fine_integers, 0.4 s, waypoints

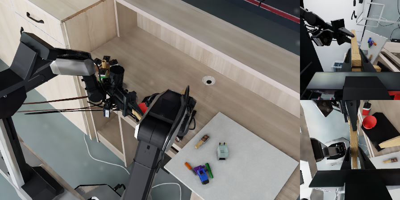R 330 -137 210, 9 70 -70, 95 -28 -15, 20. L 348 -76 202, -18 -98 -1, -13 4 -99, 18. Camera -151 -547 1073, 50 43 -75, 65 -76 0
33026,-13669,21014,-20216,-14208,-6987,1956,34775,-7614,20213,-488,-20876,20386,1801

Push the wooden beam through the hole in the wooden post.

33000,-13628,20975,-20167,-14177,-6991,4220,34666,-7676,20225,-421,-20865,20324,0
